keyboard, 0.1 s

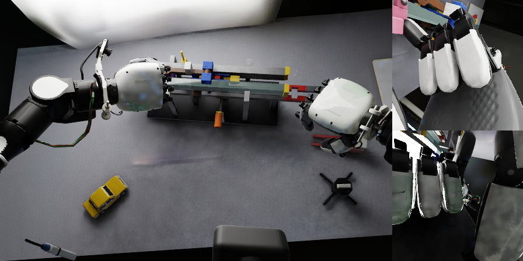R 176 685 190, -57 72 -41, 63 6 -78, 29, tips 48 101 69, 50 47 74, 23 76 8, 36 74 -7, 49 74 -22. L -177 675 313, 4 99 13, 100 -5 5, 15, tips 27 -99 62, 26 -57 65, 13 -81 2, 28 -79 -10, 44 -78 -23. Camera 852, -10 95 29, 99 11 0

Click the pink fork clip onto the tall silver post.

R> z6 L> f1 x15
